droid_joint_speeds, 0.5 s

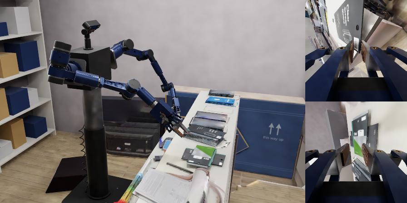R joints -9 22 -92 -132 -40 -18, 740 -479 422, 79 -6 -61, -61 5 -79, 29. L joints 65 38 -48 -24 -50 52, 457 537 36, 39 -61 -69, -38 58 -72, 14. Camera 1024 -1677 1022, -32 88 -34, 94 34 0

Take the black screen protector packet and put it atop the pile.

[0.00, 0.00, 0.00, 0.00, 0.00, 0.00, 0.60, -0.25, -0.85, -0.96, 0.19, 0.19, -0.25, 1.00]
